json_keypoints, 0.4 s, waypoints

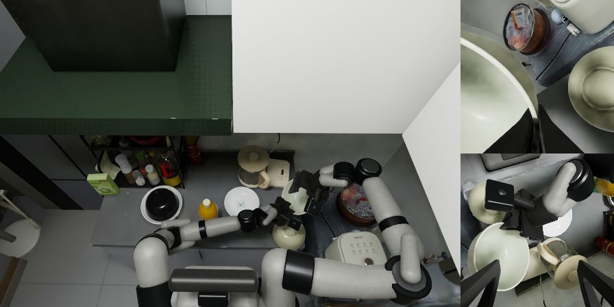R 320 -262 412, 2 36 -93, 27 90 35, 71. L 353 -276 188, 25 -72 -64, -67 35 -66, 4. Camera -108 -43 1290, 56 2 -83, 1 -100 -2
{"right": {"points": [317.6, -305.8, 524.1, 307.9, -303.2, 396.2, 332.1, -221.6, 428.4]}, "left": {"points": [322.5, -189.0, 264.9, 345.0, -271.4, 179.7, 361.1, -279.8, 195.4]}}

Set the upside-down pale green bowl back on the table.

{"right": {"points": [317.6, -305.7, 524.1, 307.8, -303.6, 396.0, 332.2, -221.0, 428.6]}, "left": {"points": [254.3, -151.7, 263.0, 267.8, -263.0, 219.0, 283.1, -264.4, 231.7]}}
